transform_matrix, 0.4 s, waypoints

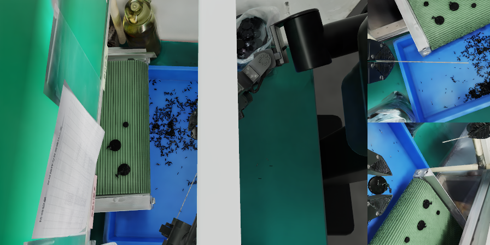R 313 0 256, 61 55 -57, 68 -73 3, 31. L 368 239 336, 25 -8 -97, -88 39 -26, 1. Camera 345 203 1122, 0 -25 -97, -100 -2 0
right matrix: 0.397 0.683 0.613 0.313 0.410 -0.729 0.548 0.000 0.821 0.034 -0.570 0.256; gripper: 0.031
left matrix: -0.397 -0.884 0.248 0.368 -0.918 0.390 -0.077 0.239 -0.029 -0.258 -0.966 0.336; gripper: 0.001

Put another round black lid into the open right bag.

right matrix: 0.402 0.681 0.612 0.313 0.410 -0.732 0.545 -0.001 0.819 0.032 -0.573 0.255; gripper: 0.020
left matrix: -0.397 -0.884 0.249 0.370 -0.917 0.390 -0.077 0.236 -0.029 -0.259 -0.966 0.330; gripper: 0.000
